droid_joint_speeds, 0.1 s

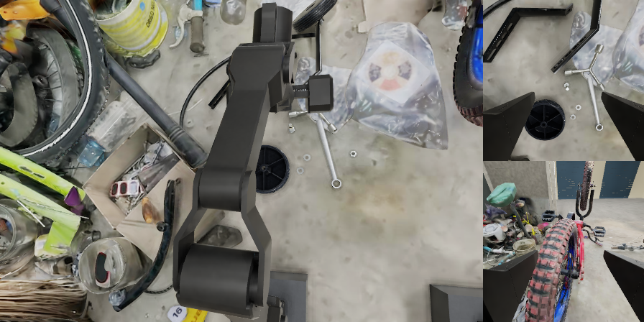R joints 0 67 89 -34 -1 1, 360 -187 548, 98 2 -21, 1 -100 -2, 86. L joints -4 113 83 -49 0 -4, 410 165 142, 18 -1 -98, 1 -100 1, 86. Camera 179 96 743, 18 24 -95, 4 -97 -23

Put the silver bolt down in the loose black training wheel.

[0.00, 0.00, 0.00, 0.00, 0.00, 0.00, 0.00, -0.05, 0.53, 0.11, -0.10, 0.04, -0.06, 0.00]
